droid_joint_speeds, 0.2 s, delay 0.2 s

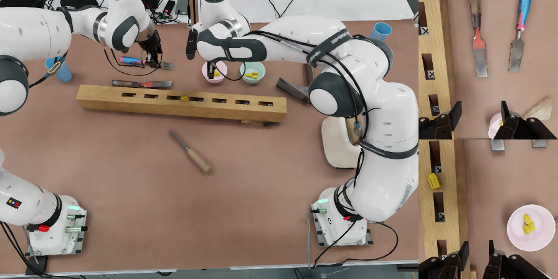R joints 40 35 0 -86 2 121 -43, 533 -60 166, -1 2 -100, 99 -12 -1, 33. L joints -27 21 -7 -107 0 141 -115, 578 152 207, 16 -15 -98, 98 -10 18, 62. Camera -200 -24 1073, 43 -2 -90, -3 -100 1

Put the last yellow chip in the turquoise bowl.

[0.15, 0.09, 0.01, 0.15, -0.01, -0.04, 0.17, 0.62, 0.13, -0.24, 0.03, -0.20, -0.02, -0.23, 0.15, 0.30]
